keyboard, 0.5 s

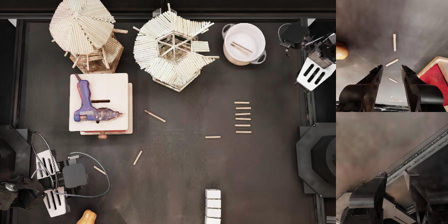R 365 764 220, 2 100 -2, 64 1 77, 25. L -232 810 -41, 38 92 10, -29 1 96, 32. Camera 871, 1 99 16, 100 -1 0

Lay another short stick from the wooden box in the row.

L> a29 f8 s8 k1 q1 j1
